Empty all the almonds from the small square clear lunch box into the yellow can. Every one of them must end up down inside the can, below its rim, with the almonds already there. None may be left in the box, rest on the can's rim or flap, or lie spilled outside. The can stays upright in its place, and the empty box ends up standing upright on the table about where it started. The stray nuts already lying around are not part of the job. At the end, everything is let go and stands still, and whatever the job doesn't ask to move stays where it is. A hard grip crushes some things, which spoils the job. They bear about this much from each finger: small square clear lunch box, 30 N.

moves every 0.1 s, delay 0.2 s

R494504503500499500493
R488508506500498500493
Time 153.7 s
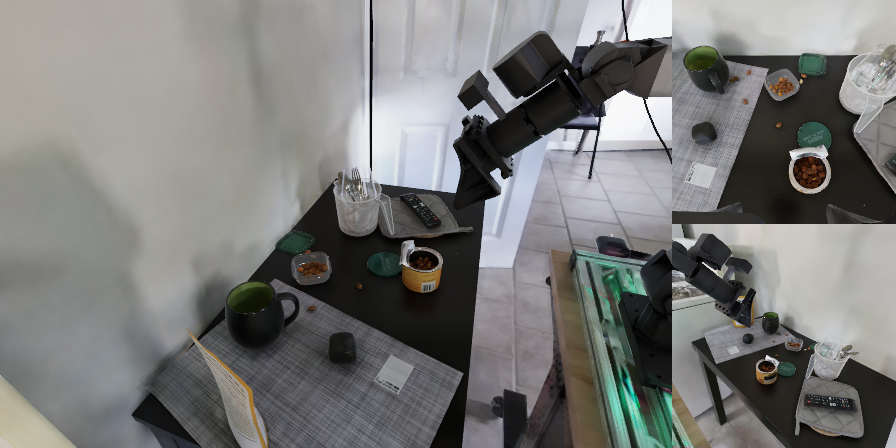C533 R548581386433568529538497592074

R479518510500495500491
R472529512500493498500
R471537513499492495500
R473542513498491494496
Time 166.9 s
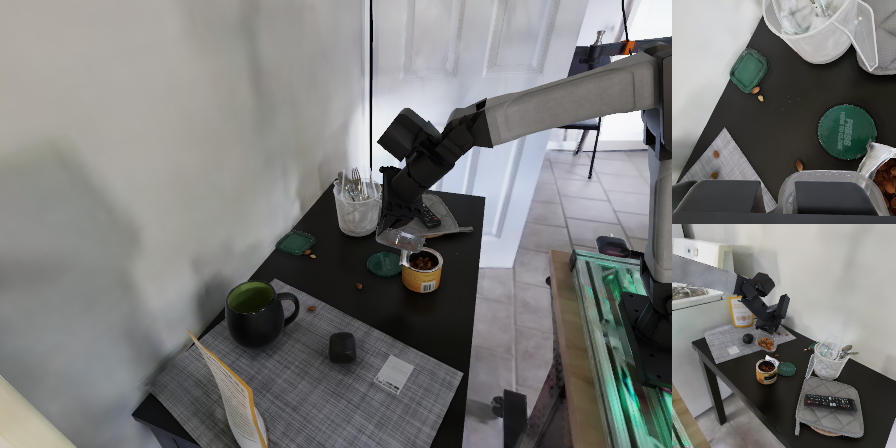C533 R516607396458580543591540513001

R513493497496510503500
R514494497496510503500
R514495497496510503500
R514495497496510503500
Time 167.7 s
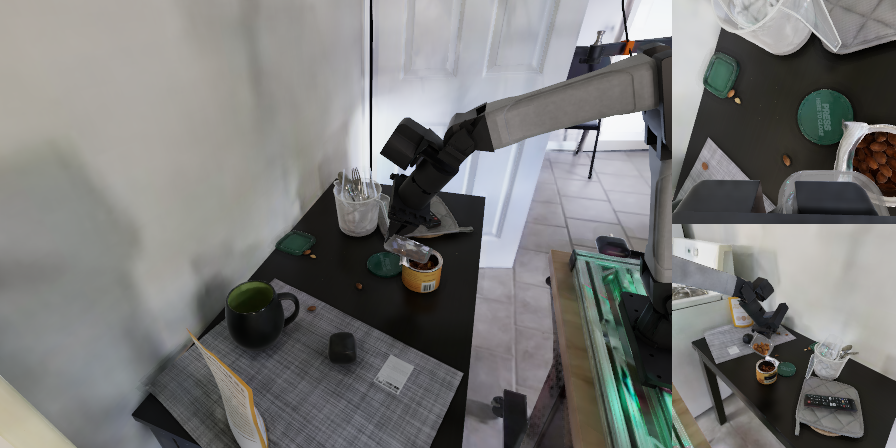C533 R519610395465583543591541496001

R509489498500502502500
R509489498
R505489499
R504493500
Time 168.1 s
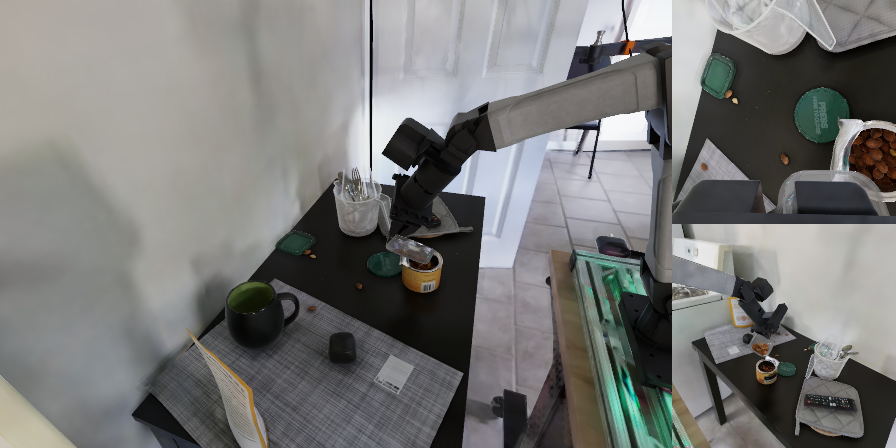C533 R521609395465583543591541495001

R503499500
R502503500
R501503500
hold
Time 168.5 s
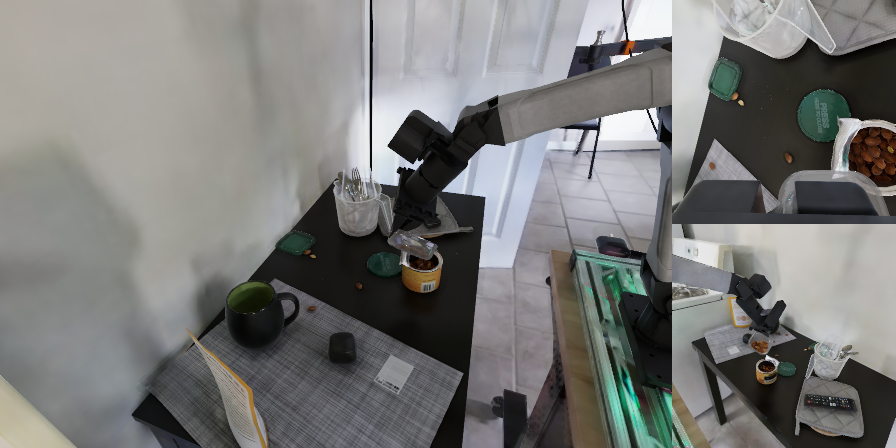C533 R521607395464582543590543494001

hold
R501501501498500501500
R501500501497500503500
R502500502492499506500
R501498502488497510500
R500496501484496514500
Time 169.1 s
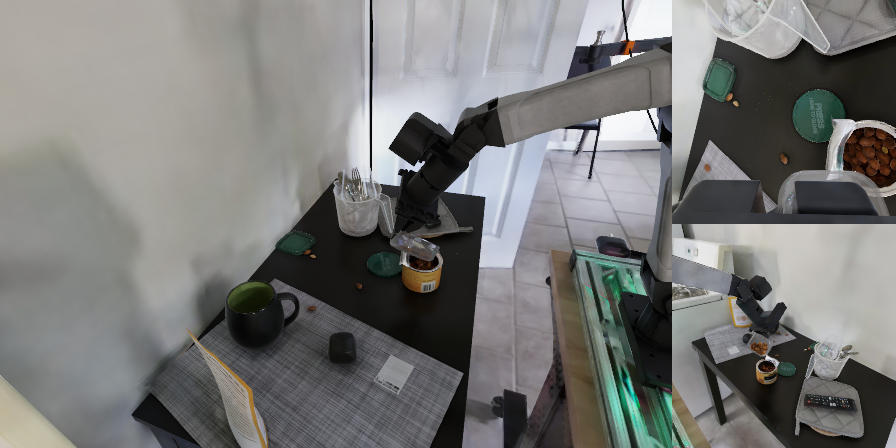C533 R523609396463584541590543491001

R500497498482494515500
R500499495482493515500
R499499493482493515500
R499497493483494515500
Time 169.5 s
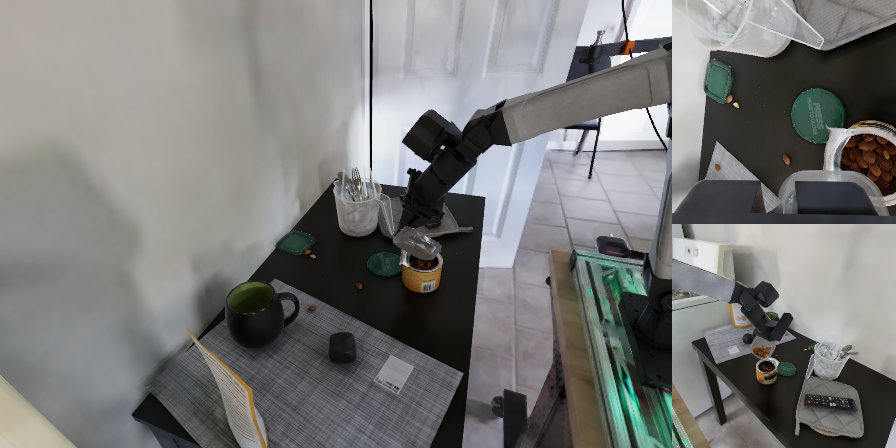C533 R525610399454583531584552484001

R498494493484495515500
R498492494484495515500
R499490495484496515500
R499490496484496514500
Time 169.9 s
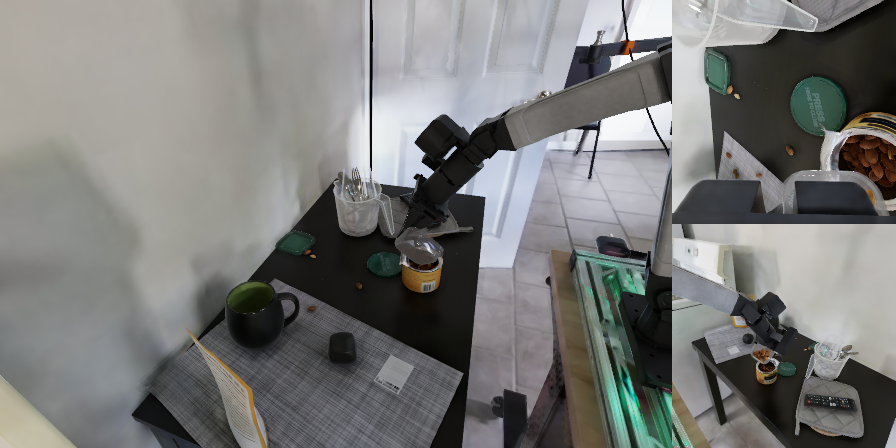C533 R526611400442580516576560476001

R500491497485496514500
R499492497485496514500
R501496497484496513500
R501498497483496513500
